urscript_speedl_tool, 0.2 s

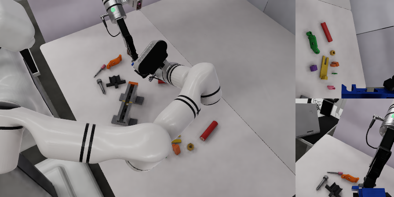R -22 625 587, -46 52 72, 62 -39 68, 41. L -47 642 625, 38 53 -75, 9 -83 -54, 16. Camera 935, 0 82 57, 100 0 0

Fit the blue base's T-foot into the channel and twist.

speedl(in_tool([-0.001, 0.002, -0.001, 0.02, 0.01, 0.02]), a=5) # right
rq_move(151) # right
speedl(in_tool([-0.002, 0.002, 0.001, 0.00, 0.00, 0.00]), a=5) # left
rq_move(255) # left
